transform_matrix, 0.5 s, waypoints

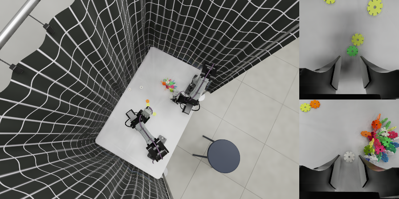R 105 -112 51, 88 7 -47, 14 -98 11, 42. L 227 180 45, -5 -46 -89, -99 16 -3, 44. Camera 118 252 1385, 10 -18 -98, -85 -52 1
right matrix: 0.456 0.141 0.879 0.105 0.163 -0.984 0.073 -0.112 0.875 0.110 -0.472 0.051; gripper: 0.042
left matrix: -0.157 -0.986 -0.048 0.227 -0.872 0.161 -0.463 0.180 0.464 -0.030 -0.885 0.045; gripper: 0.044

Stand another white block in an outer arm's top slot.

right matrix: 0.339 0.146 0.929 0.110 0.057 -0.989 0.135 -0.110 0.939 0.007 -0.344 0.038
left matrix: -0.138 -0.987 -0.085 0.222 -0.861 0.162 -0.483 0.176 0.490 0.007 -0.872 0.034
